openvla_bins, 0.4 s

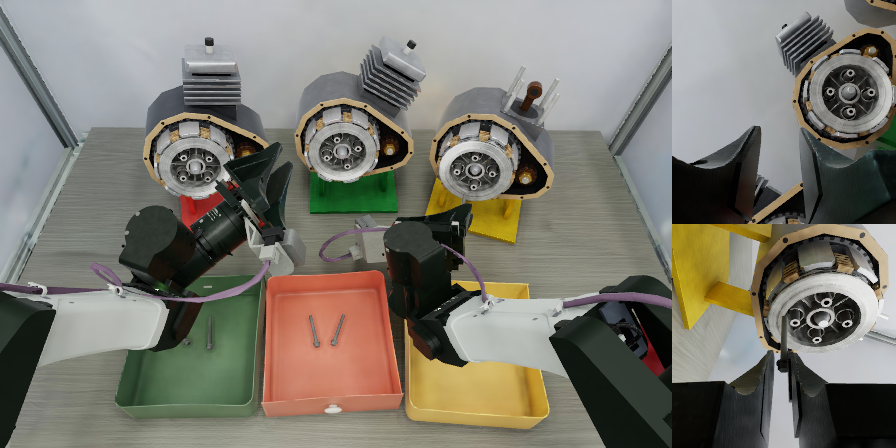R 187 -15 719, 31 -62 72, -16 -79 -60, 9. L -73 -80 638, 77 -61 18, 35 64 69, 31. Camera 709, 0 -60 -80

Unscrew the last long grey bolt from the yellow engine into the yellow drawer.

127 142 112 118 84 138 0 128 128 128 128 128 128 86
